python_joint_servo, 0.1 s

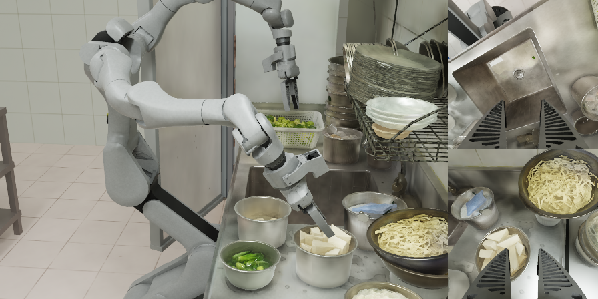R joints -18 -65 -53 -54 37 -53 54, 662 -528 199, 54 25 -81, 26 -96 -13, 58. L joints -55 -5 -161 -78 34 -32 54, 588 267 292, 18 -20 -96, 44 89 -10, 69. Camera 528 -1768 851, -9 93 -34, 99 10 0
right.servo_j([-0.311, -1.137, -0.924, -0.941, 0.651, -0.921, 0.941])
right.gripper.move(0.058)
left.servo_j([-0.955, -0.096, -2.813, -1.355, 0.599, -0.564, 0.936])
left.gripper.move(0.069)

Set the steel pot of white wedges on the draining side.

finish()
